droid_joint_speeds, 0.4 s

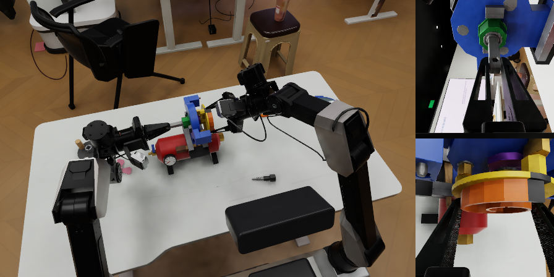R joints 24 125 -106 27 33 -64, 433 -41 169, 31 76 -57, 89 -1 46, 65. L joints -8 133 -68 -72 -75 84, 442 96 171, 6 -100 3, 1 -3 -100, 11. Camera -51 109 805, 55 -16 -82, -27 -96 0

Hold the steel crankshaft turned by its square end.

[-0.01, -0.01, 0.00, 0.01, -0.02, -0.01, 0.09, 0.00, 0.01, -0.02, 0.00, -0.02, -0.01, 0.68]
